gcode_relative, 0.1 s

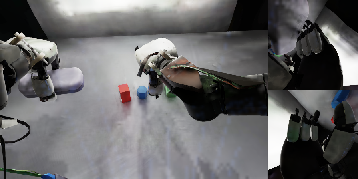R 474 4 76, 12 20 -97, -96 -23 -16, 47, tips 16 104 82, 17 32 88, 22 76 16, 40 75 8, 57 72 -1. L 440 270 119, 3 -37 -93, 99 10 -1, 65, tips 31 -114 76, 33 -21 79, 18 -74 12, 32 -73 -2, 46 -74 -15. Camera 162 31 483, 57 4 -82, -1 -100 -5

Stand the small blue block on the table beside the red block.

T1 G91 G1 X0.6 Y-2.9 Z1.6 A-2.0 B-1.8 C3.3 S56.6
T1 M100 (index) -0.2 -1.2 0.2
T2 G91 G1 X0.0 Y0.0 Z0.0 A0.0 B0.0 C0.0 S22.0
